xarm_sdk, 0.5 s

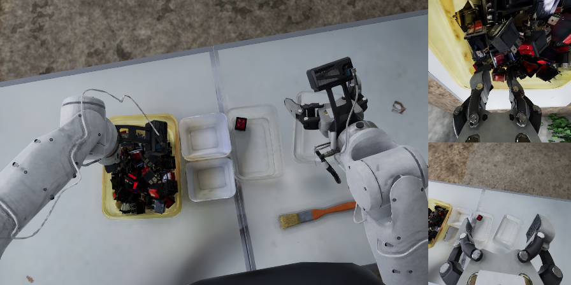R 457 -239 252, 82 13 -56, 17 -99 1, 120. L 442 170 64, 0 -8 -100, -99 15 -1, 30. Camera 204 2 1078, 22 -4 -97, -18 -98 0
right.set_servo_cartesian([457.4, -239.4, 251.7, 179.2, -55.9, 10.2])
right.set_gripper_position(850)
left.set_servo_cartesian([441.6, 170.3, 63.8, -179.5, -4.6, -98.4])
left.set_gripper_position(214)

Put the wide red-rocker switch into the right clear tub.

right.set_servo_cartesian([444.1, -210.5, 236.5, 202.1, -50.5, -3.3])
right.set_gripper_position(338)
left.set_servo_cartesian([440.8, 167.5, 92.0, -179.5, -4.8, -98.3])
left.set_gripper_position(109)
